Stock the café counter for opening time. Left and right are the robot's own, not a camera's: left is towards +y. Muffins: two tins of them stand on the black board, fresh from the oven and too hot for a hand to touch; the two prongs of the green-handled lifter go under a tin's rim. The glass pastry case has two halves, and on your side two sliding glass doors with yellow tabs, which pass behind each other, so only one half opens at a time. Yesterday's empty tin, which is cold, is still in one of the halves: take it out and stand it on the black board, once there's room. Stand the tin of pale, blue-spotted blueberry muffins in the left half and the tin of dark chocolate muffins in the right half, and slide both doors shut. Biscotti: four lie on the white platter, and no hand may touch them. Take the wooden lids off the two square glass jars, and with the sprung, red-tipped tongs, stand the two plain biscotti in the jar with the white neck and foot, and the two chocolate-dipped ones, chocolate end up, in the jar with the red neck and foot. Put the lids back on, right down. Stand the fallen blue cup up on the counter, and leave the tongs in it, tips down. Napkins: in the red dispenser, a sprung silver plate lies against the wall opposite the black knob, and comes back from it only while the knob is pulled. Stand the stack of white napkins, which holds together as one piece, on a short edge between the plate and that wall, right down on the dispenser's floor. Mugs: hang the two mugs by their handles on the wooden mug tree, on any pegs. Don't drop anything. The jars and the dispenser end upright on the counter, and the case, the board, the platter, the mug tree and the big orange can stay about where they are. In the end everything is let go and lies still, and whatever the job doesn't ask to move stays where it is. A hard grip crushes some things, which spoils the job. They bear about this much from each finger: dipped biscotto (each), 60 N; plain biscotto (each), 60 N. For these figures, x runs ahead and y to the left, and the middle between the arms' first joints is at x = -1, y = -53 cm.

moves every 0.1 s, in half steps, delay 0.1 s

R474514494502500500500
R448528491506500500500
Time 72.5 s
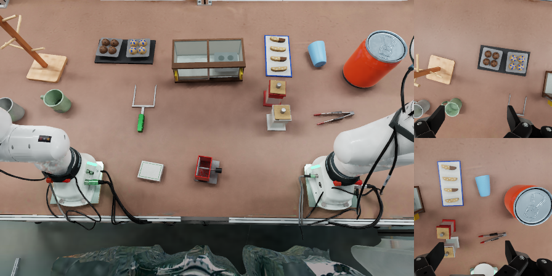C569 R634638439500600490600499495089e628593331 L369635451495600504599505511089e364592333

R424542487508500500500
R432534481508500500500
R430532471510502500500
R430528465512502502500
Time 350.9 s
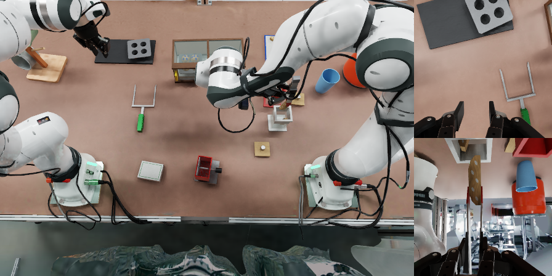C569 R578693368596527498502500600027e595603340 L393702417500600500596500473040e385592306

R506496496
R504494498
R504494500
R504494502
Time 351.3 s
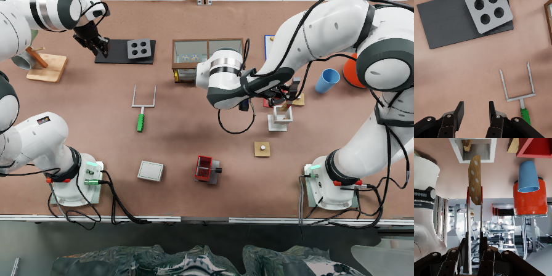C569 R579693367596527498502501600027e595603340 L393702417500600500596500473040e385592306

R504494502
R504496502
R502496500
hold
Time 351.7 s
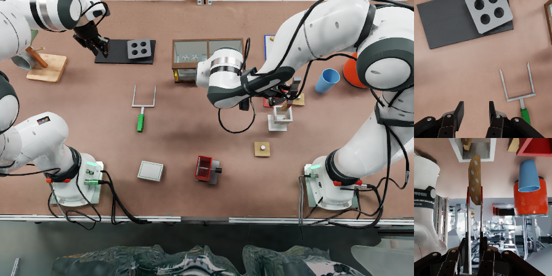C569 R579693367596526497503501600027e595603340 L393702417500600500596500473040e385592306

hold
hold
hold
hold
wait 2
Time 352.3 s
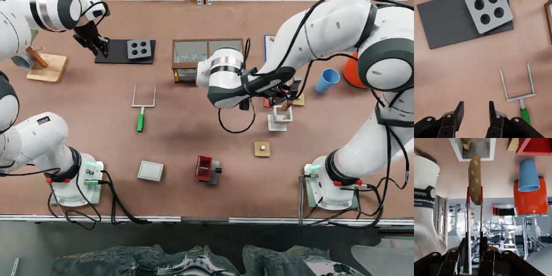C569 R579693367596527497503500600027e595603340 L393702417500600500596500473040e385592306

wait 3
R498510502
R500518502
R500526502
R500534502
R498538504
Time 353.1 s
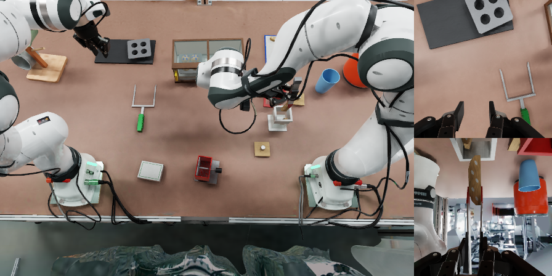C569 R580693367596526497502501600027e596603340 L393702417500600500596500473040e385592306

R498540504500502500500
R496536506
R494530506
R492526506
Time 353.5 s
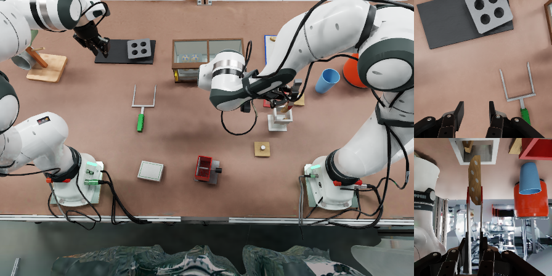C569 R580696367596527498502501600027e596603340 L393702417500600500596500473040e385592306

R490524504
R490524504
R490522504
R490516504
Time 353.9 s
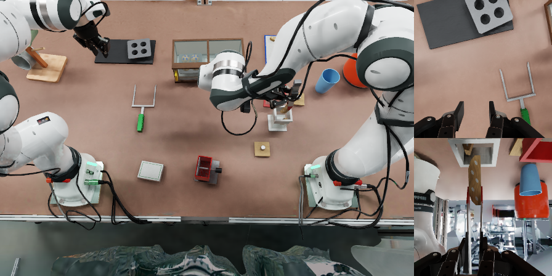C569 R581698367596527497503502600027e595604341 L393702417500600500596500473040e385592306

R490508506
R492500506
R494494506
R498508504
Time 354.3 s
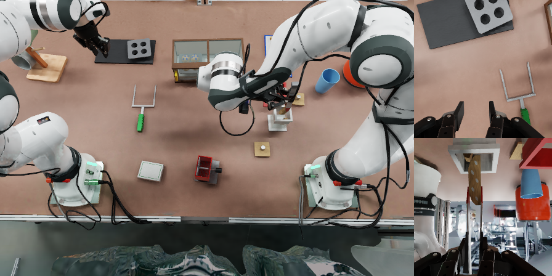C569 R579700367596527496504501600027e593605343 L393702417500600500596500473040e385592306

R502524504
R502542502
R502558504
R502566504
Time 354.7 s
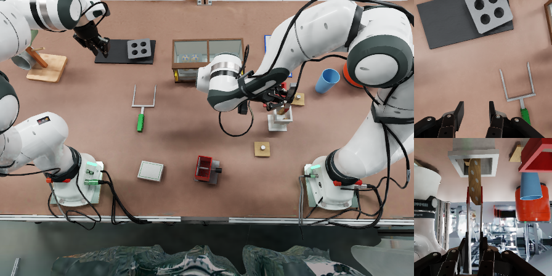C569 R579702367596527496504501600027e592607345 L393702417500600500596500473040e385592306

R502566504
R502564504
R500558506
R500544506
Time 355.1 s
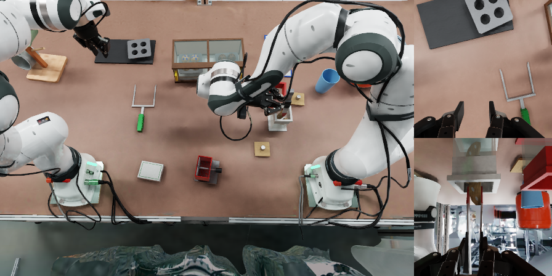C569 R579712367596526496504501600027e589611349 L393702417500600500596500473040e385592306

R498536506
R500530504
R500526504
R500524504
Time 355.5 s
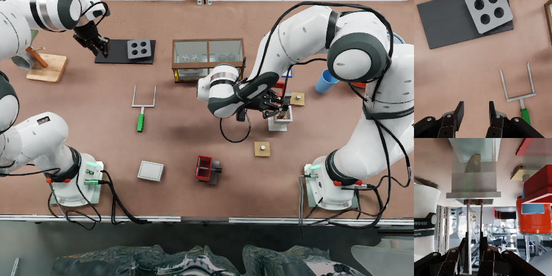C569 R579717367596526495504501600027e587614351 L393702417500600500596500473040e385592306

R500522506
R502522506
R502524506
R502520504
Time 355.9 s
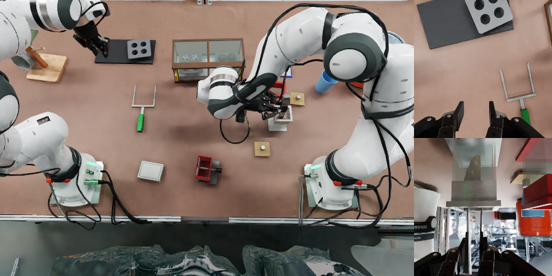C569 R579721367596526496504501600027e586616353 L393702417500600500596500473040e385592306

R502514504
R502508504
R502504504
R502504504
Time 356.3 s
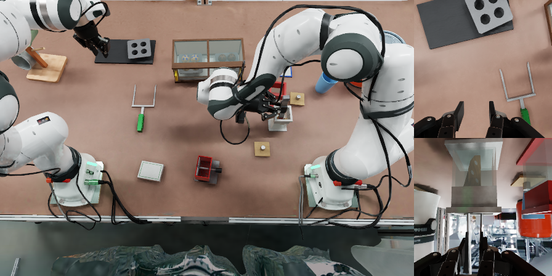C569 R579722367597526496504501600027e586617353 L393702417500600500596500473040e385592306

R502502504
R502502502
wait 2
R502502502500500500505
R502502502500500500505
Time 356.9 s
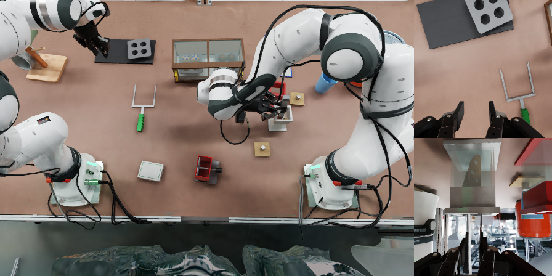C569 R578722367597526496504501600027e586617353 L393702417500600500596500473040e385592306

R502502500500500500505
R504500498
R506496498
R506496498
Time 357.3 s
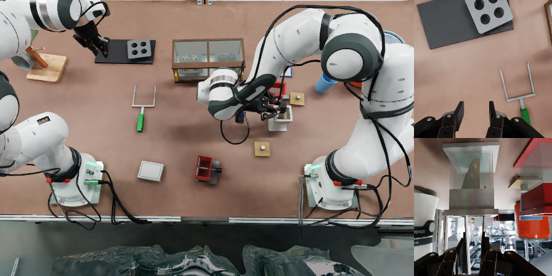C569 R578723368596527497503500600032e586617353 L393702417500600500596500473040e385592306

R504496498
R502496498
R502496498
R500496498
R500496498
R500496498
R500496498
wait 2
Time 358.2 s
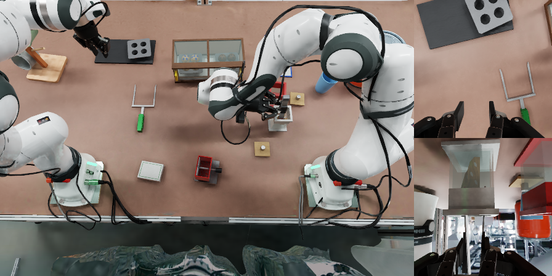C569 R579723368597526497503500600032e586617353 L393702417500600500596500473040e385592306

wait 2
R500484498
R500468498
R500452498
R498440498
R498428496
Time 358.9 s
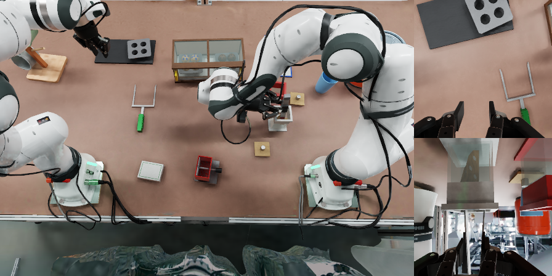C569 R580719368597524497503500600032e586615352 L393702417500600500596500473040e385592306

R498422496498500506500
R502416512498500512500
R506414528500500516500
R517424550500502524500
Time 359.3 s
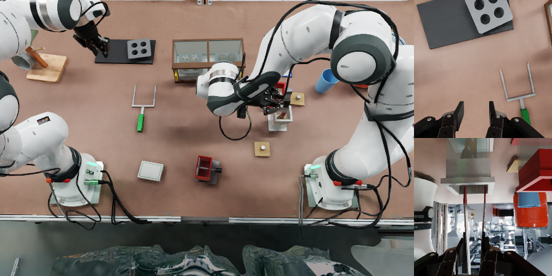C569 R579710369597525497503500600032e589611348 L393702417500600500596500473040e385592306

R525434566500502530500
R527450568500500532500
R535466576502498538500
R541478582505496542500
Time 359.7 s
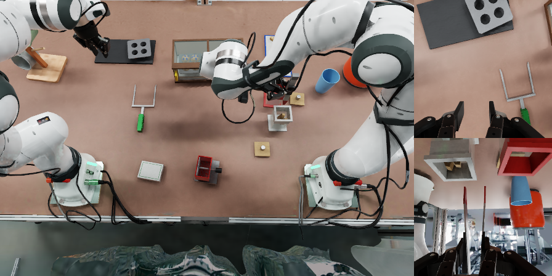C569 R580701378593537494506501600032e597604343 L393702417500600500596500473040e385592306

R541486574504496538500
R551490575506496540500
R557494577507494542500
R549496563506494536500
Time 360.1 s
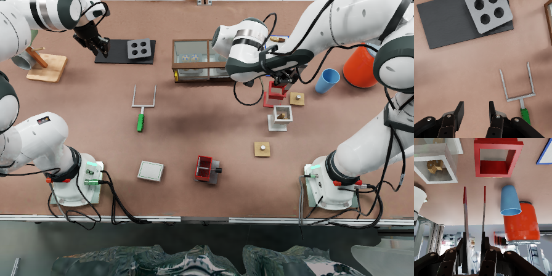C569 R585700390584554494507501600032e605597336 L393702417500600500596500473040e385592306

R551498563506496538500
R547502565506498540500
R539506558504498538500
R539510562504498538500
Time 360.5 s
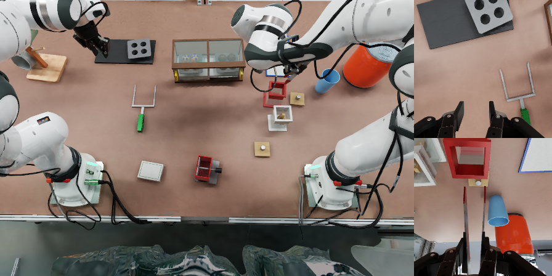C569 R592701401573568496506500600032e611594329 L393702417500600500596500473040e385592306

R537514568504498540500
R531514562504498538500
R533516568504500540500
R531520572504500540500
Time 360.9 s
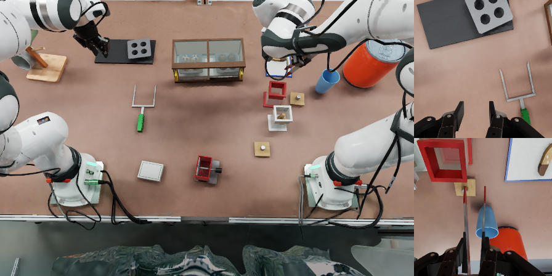C569 R597705411560580497506499600032e615592327 L393702417500600500596500473040e385592306

R529520570504500540500
R529524572504500540500
R527528574504500540500
R525532574504498538500
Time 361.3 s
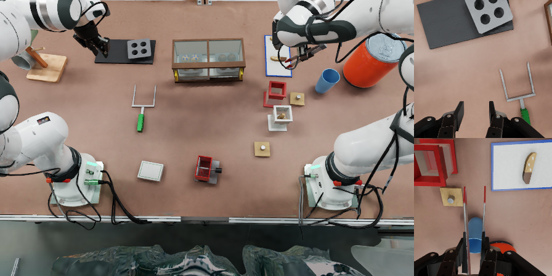C569 R603709423542591497507500600032e619592328 L393702417500600500596500473040e385592306

R523540578504498538500
R521550582502500538500
R521556586502500540500
R521562590502500538500
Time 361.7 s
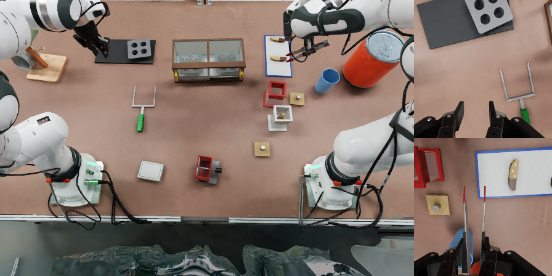C569 R608715432525597499508499600032e622593332 L393702417500600500596500473040e385592306

R519564594502500538500
R519566596502500536500
R509548578502500528500
R507550572502500524500
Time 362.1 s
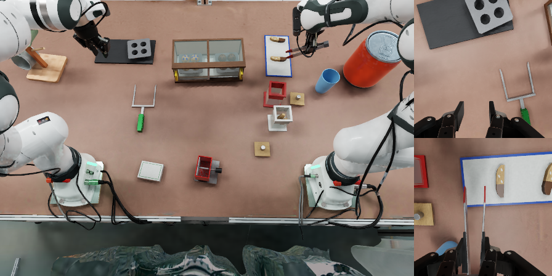C569 R612723440510599499508501600032e625596340 L393702417500600500596500473040e385592306

R503550566504500522500
R503550562504498520500
R505548556504498518500
R505534546504500514500
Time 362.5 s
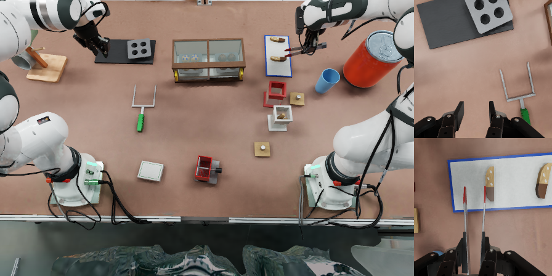C569 R614731447500600499509501600032e628600348 L393702417500600500596500473040e385592306

R500530538504500510500
R498526532504500508500
R496524528504498506500
R496522526504498506500
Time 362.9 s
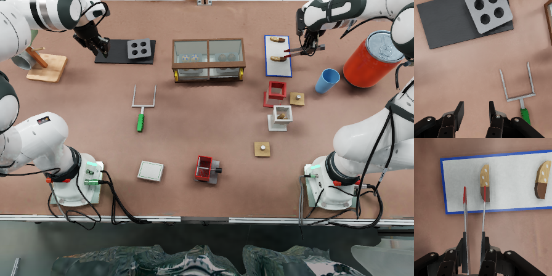C569 R614735449498600499509502600032e629602352 L393702417500600500596500473040e385592306

R498522526504500506500
R498520526504500506500
R498522526504500506500
R498518526504500506500
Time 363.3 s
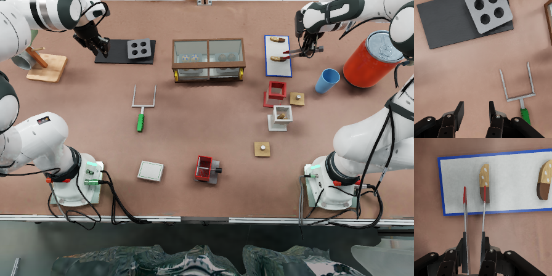C569 R614738449497600499509502600032e630604354 L393702417500600500596500473040e385592306

R498514526504498506500
R498508526504498504500
R500504524504498504500
R500502524
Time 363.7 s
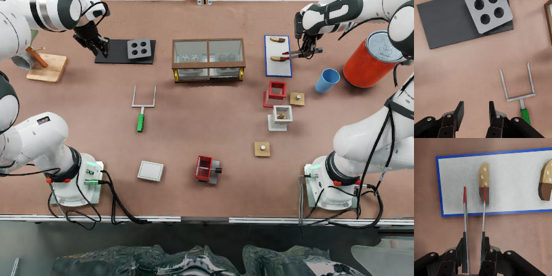C569 R614740449497600498509502600032e630604355 L393702417500600500596500473040e385592306

R500502522
R498502520
R498502514
R500502508
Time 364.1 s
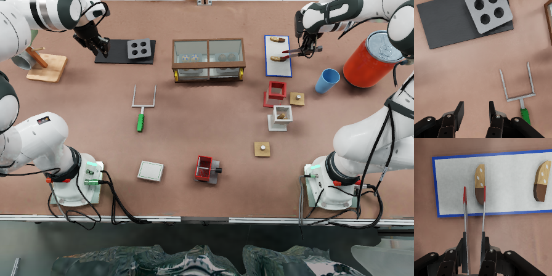C569 R614740452496600500508500600032e630605356 L393702417500600500596500473040e385592306

hold
hold
hold
R498498496
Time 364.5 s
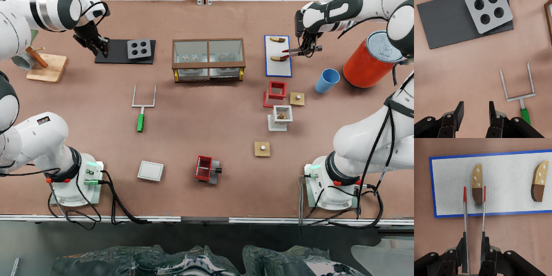C569 R614740453495600500508500600032e630606357 L393702417500600500596500473040e385592306

R498498496
R498498496
R498498496
R498498496
R498498496
R498498496
R498498496
R498498496
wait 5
R502506498
R502512500
R504520500
R504526502
R506530504
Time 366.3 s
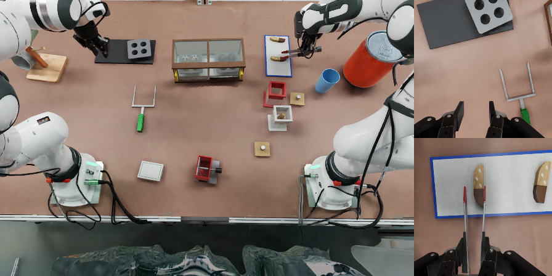C569 R614742452495600500508500600032e630606357 L393702417500600500596500473040e385592306

R508534508
R508530510
R508526510
R508520510
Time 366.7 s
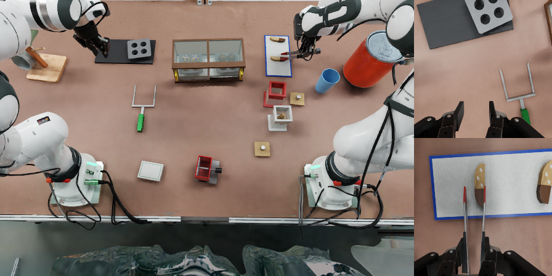C569 R613744451494600500508500600032e630606358 L393702417500600500596500473040e385592306

R508516512
R508512512
R508512512
R508512510
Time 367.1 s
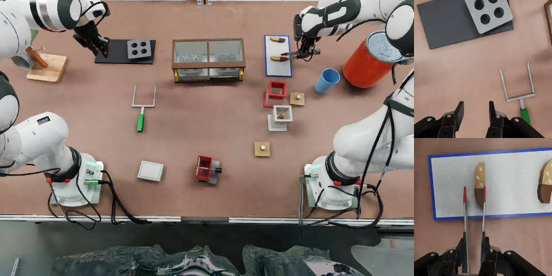C569 R614745451494600500508500600032e631607358 L393702417500600500596500473040e385592306

R506510510
R502506510
R500502508
R500506506
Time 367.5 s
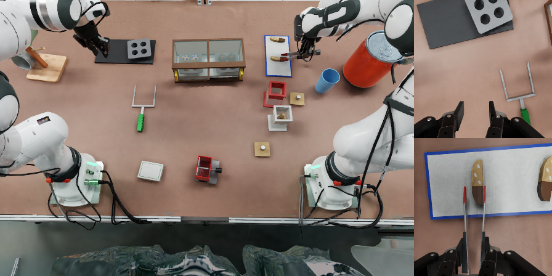C569 R614746452494600500509500600032e631608359 L393702417500600500596500473040e385592306

R500510502
R500514498
R500516498
R500518498
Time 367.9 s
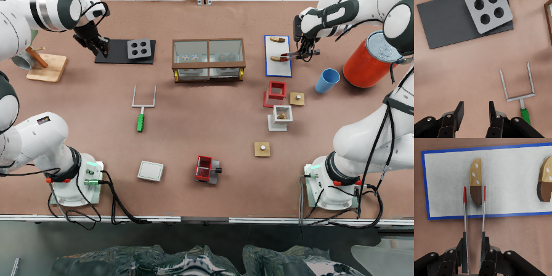C569 R614747453494600500508500600032e631609360 L393702417500600500596500473040e385592306

R500516498
R500510500
R500504500
hold
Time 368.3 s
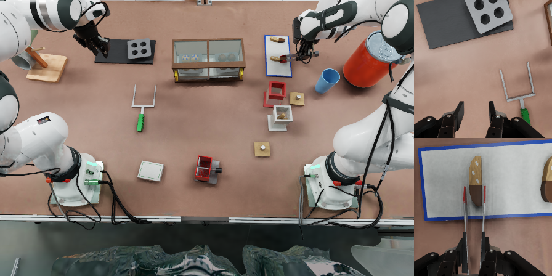C569 R614750453494600500508501600032e631610362 L393702417500600500596500473040e385592306

hold
hold
hold
hold
hold
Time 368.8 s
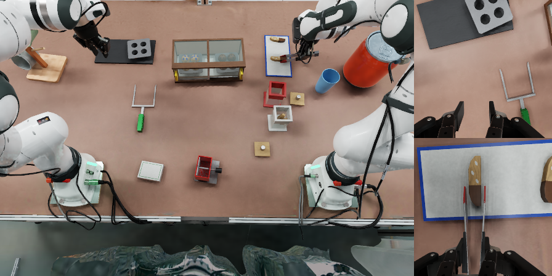C569 R614750453495600500507500600032e631610362 L393702417500600500596500473040e385592306

R502498496
R502498496
R502498496
R500498496
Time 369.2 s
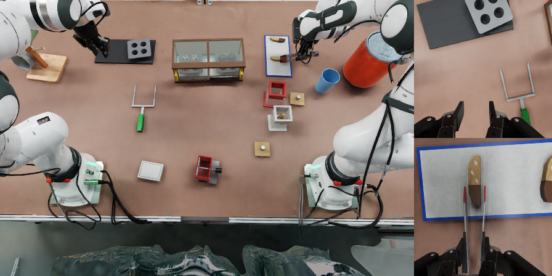C569 R615750453495600500508500600032e631610362 L393702417500600500596500473040e385592306

R500498496
R500498496
R500498496
R500498496
R500498496
R500498496
R500498496
R500498496
R500496498
R500496498
R500496498
R500496498
hold
R500498498500502498493
R500498500500502500493
